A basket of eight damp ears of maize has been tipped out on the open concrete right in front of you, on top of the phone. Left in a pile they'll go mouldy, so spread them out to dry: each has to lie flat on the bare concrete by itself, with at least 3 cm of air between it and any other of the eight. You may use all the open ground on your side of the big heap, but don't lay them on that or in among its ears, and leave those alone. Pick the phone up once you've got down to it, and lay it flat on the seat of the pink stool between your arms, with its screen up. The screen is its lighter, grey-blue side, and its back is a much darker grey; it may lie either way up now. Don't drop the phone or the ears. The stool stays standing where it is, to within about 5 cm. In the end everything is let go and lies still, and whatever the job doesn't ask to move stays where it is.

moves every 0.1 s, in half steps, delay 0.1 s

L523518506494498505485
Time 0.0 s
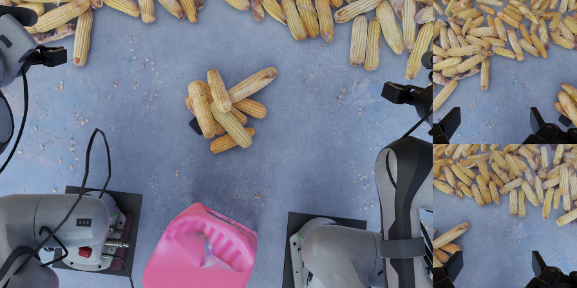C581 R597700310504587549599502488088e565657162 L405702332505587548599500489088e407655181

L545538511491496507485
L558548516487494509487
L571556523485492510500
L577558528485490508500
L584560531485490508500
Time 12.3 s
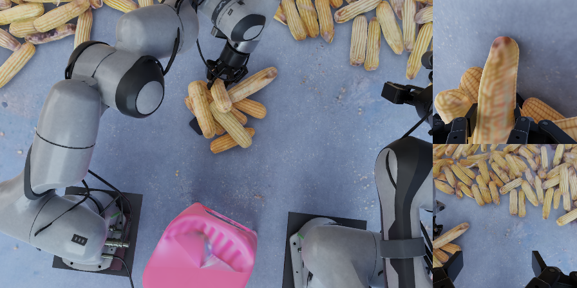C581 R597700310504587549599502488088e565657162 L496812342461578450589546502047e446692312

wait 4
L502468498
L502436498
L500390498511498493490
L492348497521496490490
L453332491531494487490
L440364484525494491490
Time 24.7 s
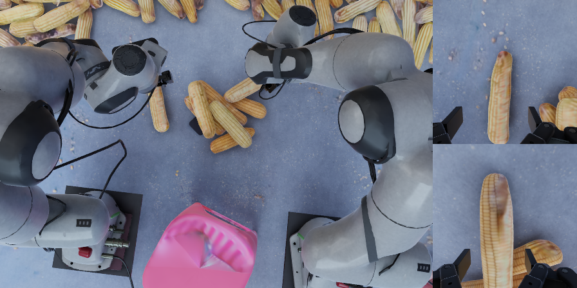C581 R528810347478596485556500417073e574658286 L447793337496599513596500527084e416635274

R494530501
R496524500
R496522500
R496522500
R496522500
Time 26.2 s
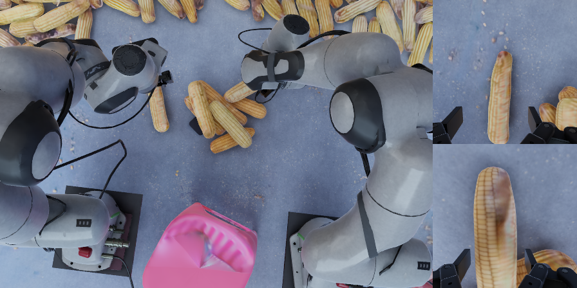C581 R526818347478596485556500417073e572664290 L447793337496599513596500526084e416635274

R502500498500500498460
R502498498500500500460
R502498500500500500460
R502498500500500500460
R502498498500500500460
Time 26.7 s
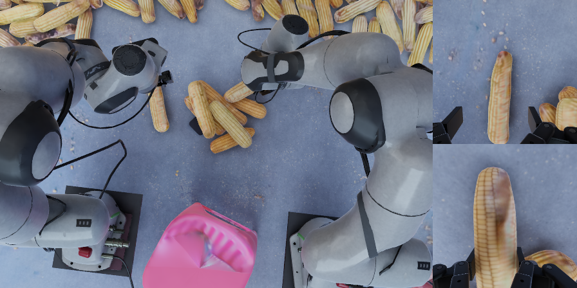C581 R526818347478596485557500418050e572663290 L447793337496599513596500526084e416635274

R502470500500500500460
R502442498
R510402497502490496490
R517366490503480494490
R544368475505472489490
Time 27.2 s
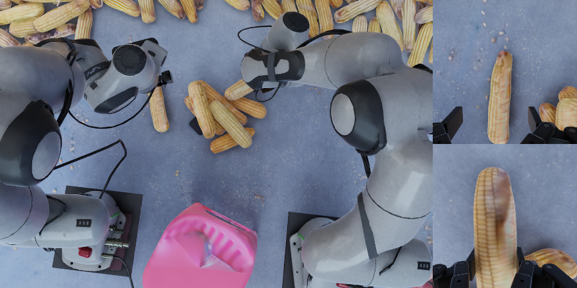C581 R526814349479597486558501418050e572661288 L447793337496599513596500526084e416635274

R568384460505468489490
R583412449505468489490
R598446443505468489490
R606470442505468489490
R603484445505470491490
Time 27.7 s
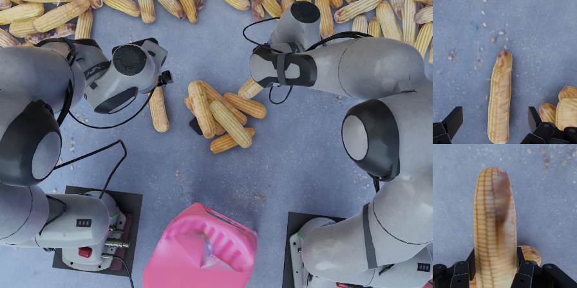C581 R536799347487598489570501429050e573649278 L447793337496599513596500526084e416635274

R601492451507470491490
R600496455509468493490
R594496460511468493490
R588510462513468495490
R585522465513468495490
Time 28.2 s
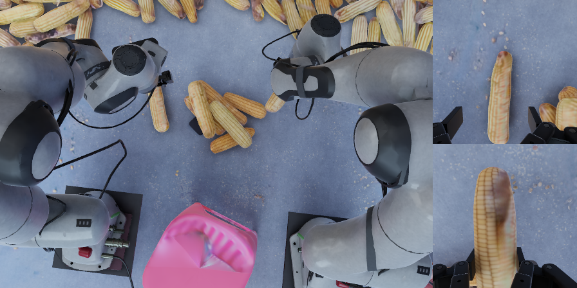C581 R554802340494599490582499442050e577647274 L447793337496599513596500526084e416635274

R577530466512470495490
R557546472512470495490
R540554480512472497490
R523560485510474499490
R513556489508478499490
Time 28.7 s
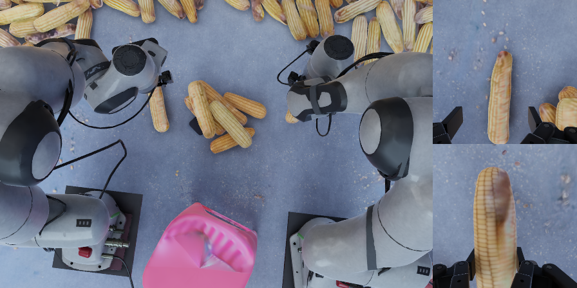C581 R567811336500600498590499457050e579649277 L447793337496599513596500526084e416635274

R507536493506484499490
R504528498504488500490
R502520502502492500490
R503518506502494500490
R503516508
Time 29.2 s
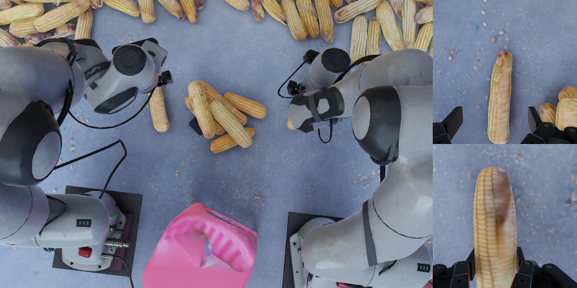C581 R568819334500600499593499462050e578654282 L447793337496599513596500526084e416635274

R503516510
R503518508
R503518508
R503516508
R503510508
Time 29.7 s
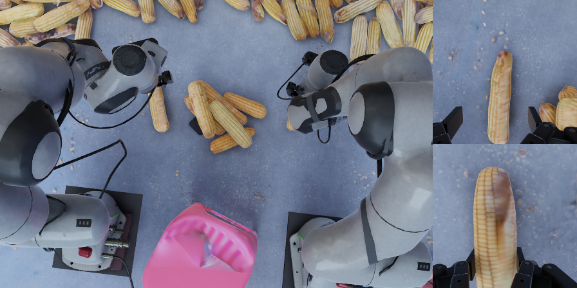C581 R568822334500600499593499462050e578656284 L447793337496599513596500526084e416635274

R503504508
R503500508
R503500508
R503500508
R503500506
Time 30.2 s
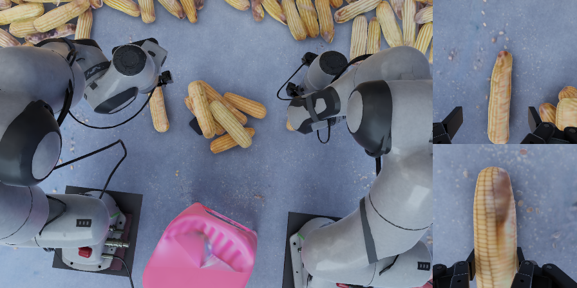C581 R568823335500600499593500463050e578657285 L447793337496599513596500526084e416635274

hold
hold
hold
hold
R500496498500500500534 L530496499494498499490
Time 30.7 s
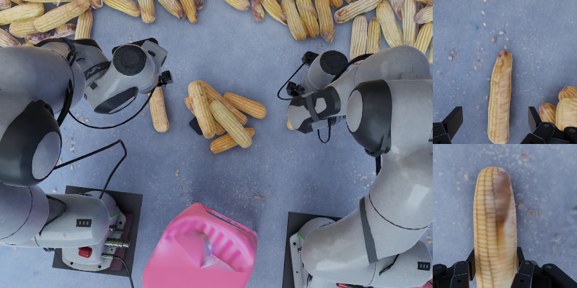C581 R568823335500600500593500464050e578657285 L447793337496599513596500526084e416635274

R498496498500500500534 L560494500490498497490
R498496498500500500534 L564492499490498497492
R500478498500500500526 L577492502486500500500
R500460496500500500517 L583494503484500500500
R499450494498500500508 L581496503482500498500
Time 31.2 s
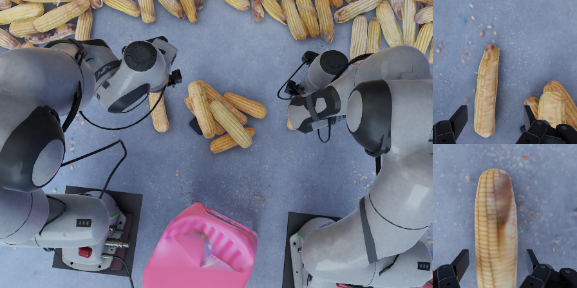C581 R568822336500600500593500464080e578657285 L456791337498600510596499529074e418635274

R499424490 L591500502481500496500
R500408480 L593502500479500496500
R501400472494502501500 L590504498479500496500
R503418468494504501500 L570504498482502498500
R504426463494504499500 L560510498484502498500
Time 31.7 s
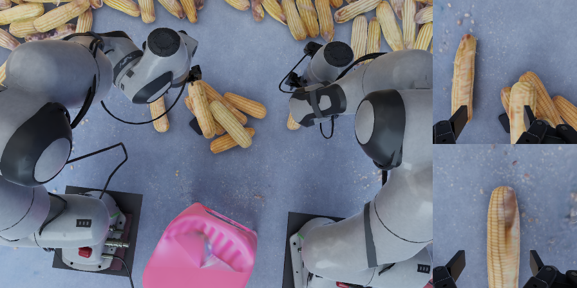C581 R568812340500600503594501465084e579650279 L471790337500600502595499530074e420637277

R502438462492502499500 L550516495486500498500
R500444464492502501500 L544518493486500498500
R498448466492502501500 L541516492486500500500
R501454468492502501500 L537514492488500499500
R503460468492504501500 L535510492488500499500
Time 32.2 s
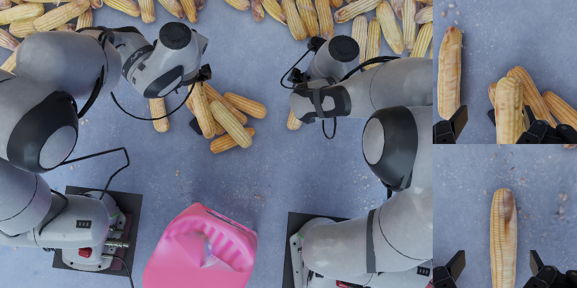C581 R568802339500600503594501465084e579644271 L477792338502600498595499530074e421640283

R501464468492504501500 L531508493490500499500
R501468468492502501500 L529506493490498501500
R501468468492502501500 L529506491490498501500
R501470470494502501500 L529504491490498501500
R501476470494502501500 L525504491490498501500
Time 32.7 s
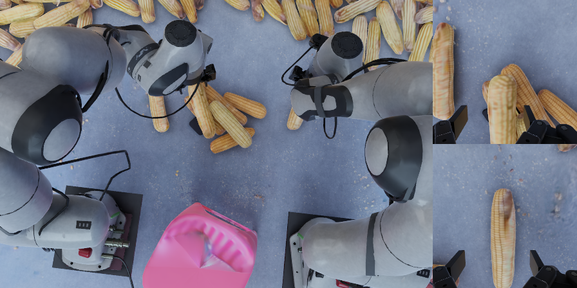C581 R568798339500600503594501465084e579641267 L480794338502600496596499529074e422642285

R501480470494502501500 L521502492492498501500
R499486468492504501500 L517500492492498501500
R499488470492504501500 L515498492492498501500
R499490470492504501500 L515498490494498501500
R499488472492502501500 L513498491494498501500
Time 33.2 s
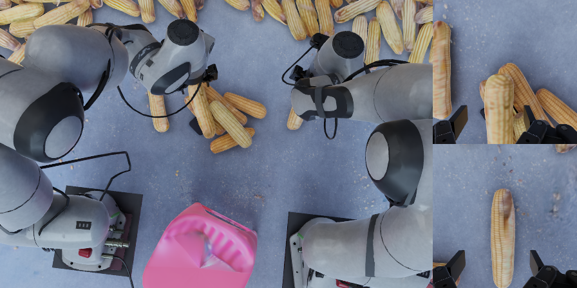C581 R568797338500600503594501465084e578640266 L481794338503600495595499530074e422643286

R499488476 L513498493
R500490484 L510500495
R501494492 L506500497
hold
hold
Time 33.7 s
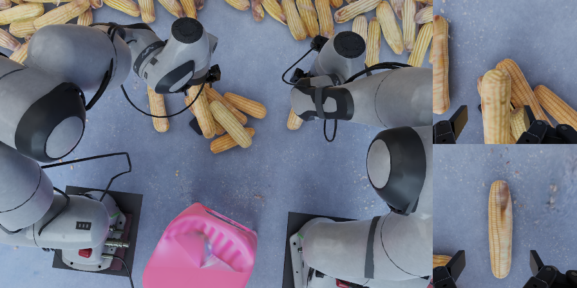C581 R568795335500600500593500464084e578639263 L483794336502600492595500531074e423643286

R500504502
R498504502
R498504504
R498504504
R498504504
R498504504
R498504504
R498504504
R498504504
R498504504
R498502504
R498502504
R499500506
R500500504
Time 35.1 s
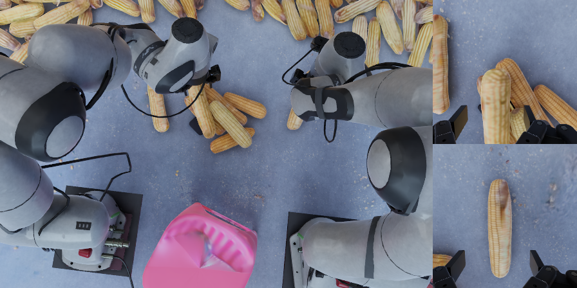C581 R568795335500600499593500464084e578639263 L483794336502600492595500530074e423643287

hold
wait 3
L498526498
L498548496
L499564494
L505570493
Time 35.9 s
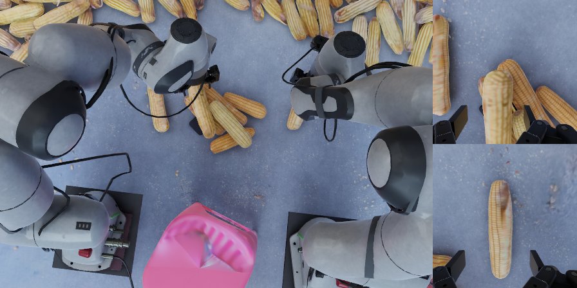C581 R568795335500600499593500464084e578639263 L482796336502600492595500530074e423644288

L510558495
L514550497
L514542500
L515536504
L515534504
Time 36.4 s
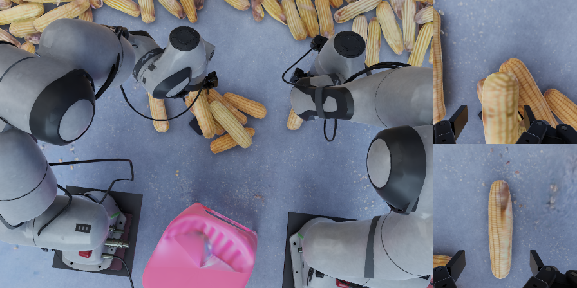C581 R568795335500600499593500464084e578639263 L481805334503600491596500529074e425649293

L515532504
L513532505
L513532505
L513528505
L513522507
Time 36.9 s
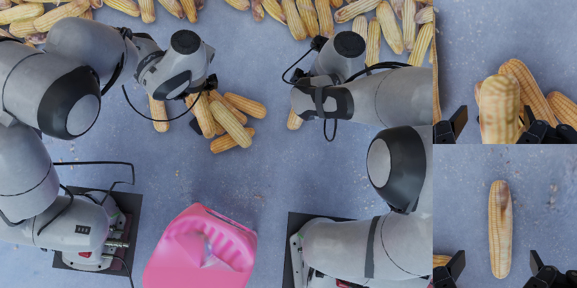C581 R568795335500600499593500464084e578639263 L481809334502600491596500529074e426651295

L513518507
L513514507
L513512505
L513512505
L510510503
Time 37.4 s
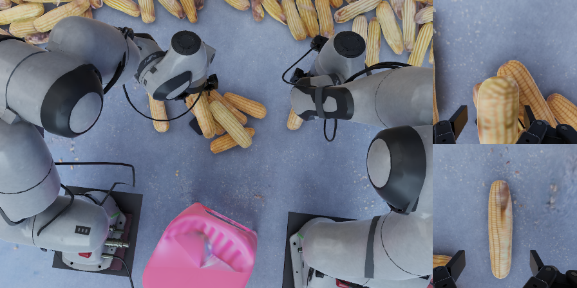C581 R568795335500600499593500464084e578639263 L482810335502600491596500530074e426652296

L508508501
L502506502
hold
hold
hold
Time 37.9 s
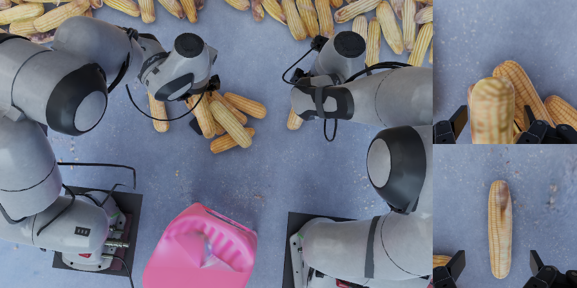C581 R568795335500600499593500464084e578639263 L483811335502600492595500530074e428653297

hold
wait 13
L500496498500500500460
L500496498500500500460
L500496498500500500460
L500498498500500500460
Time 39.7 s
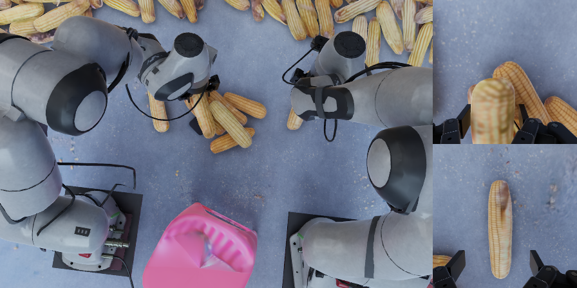C581 R568795335500600499593500464084e578639263 L483811335502600492595500530057e428653297

L500498498498500500460
L500498498498500500460
L500498498498500500460
hold
hold
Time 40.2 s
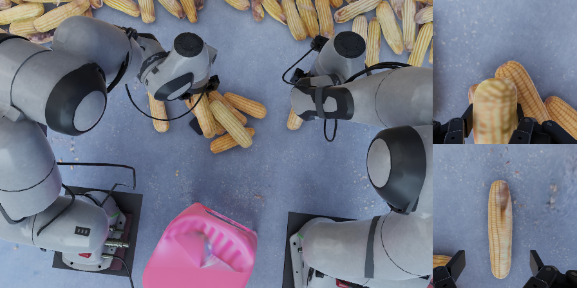C581 R568795335500600499593500464084e578639263 L483811335503600492595500531053e427653297

hold
hold
L498468500
L498438500
L478400502502500500490
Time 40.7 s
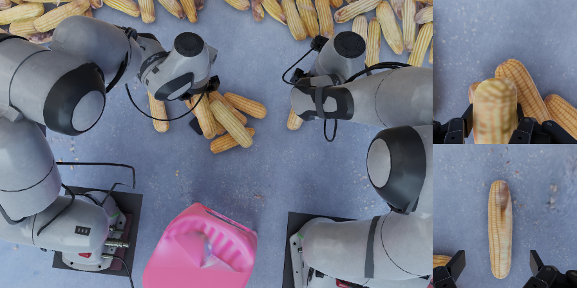C581 R568795335500600499593500464084e578639263 L483810335503600491595500531053e426652296

L456374501
L423396496506500503490
L398428491507500505490
L388460484507500505490
L420482483
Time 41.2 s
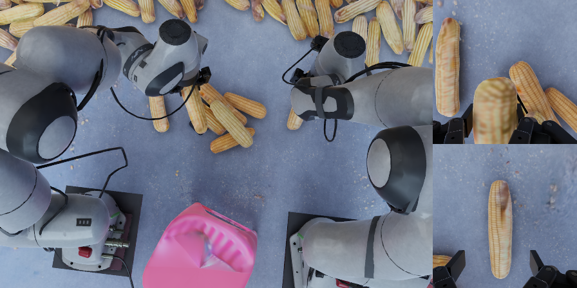C581 R568795335500600499593500464084e578639263 L472793335501600493595501531053e419641284

L426494488
L431502493
L423506496508500495490
L442504500508500495490
L436504501508500497490
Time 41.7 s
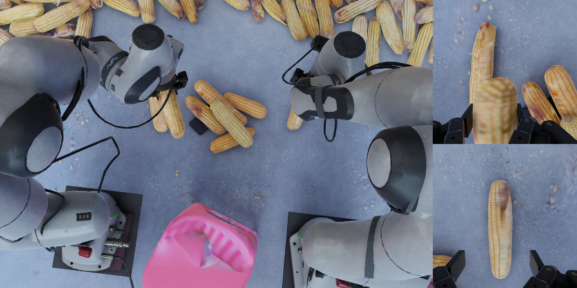C581 R568795335500600499593500464084e578639263 L457794332500600493595502531053e415637278

L430504504508500497490
L418504505510500497490
L434502507508500497490
L428504506508500499490
L426506506508502499490
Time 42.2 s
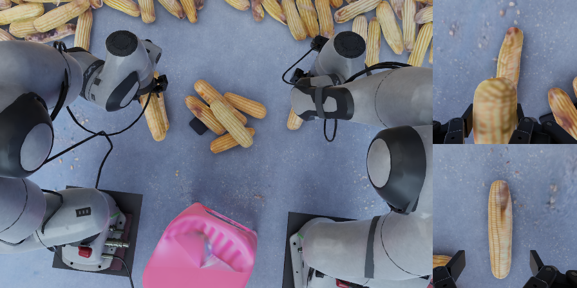C581 R568795335500600499593500464084e578639263 L444796330500600493595502531053e412636277

L416508507510502499490
L435504509510502499490
L432516507510502499490
L432528507510502499490
L426538506510502499490
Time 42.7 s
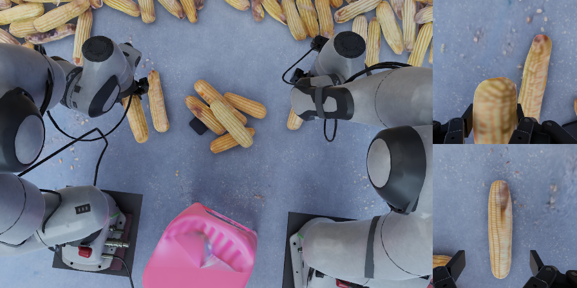C581 R568795335500600499593500464084e578639263 L429799329500600496595502531053e408636277

L449534508506502499490
L466556506
L485568510506500497490
L491576511506500497490
L493576513
